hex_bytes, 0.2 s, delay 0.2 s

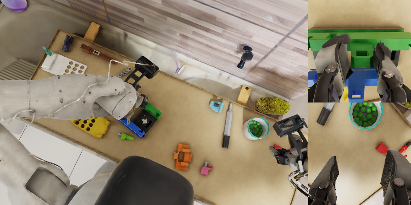R 382 852 48, -15 91 39, 93 0 36, 58. L -49 921 218, 23 94 24, 78 -3 -62, 29. Camera 1060, 0 98 21, 100 0 0

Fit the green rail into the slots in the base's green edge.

80080080080080080081B7FA7FC821800800800FFF
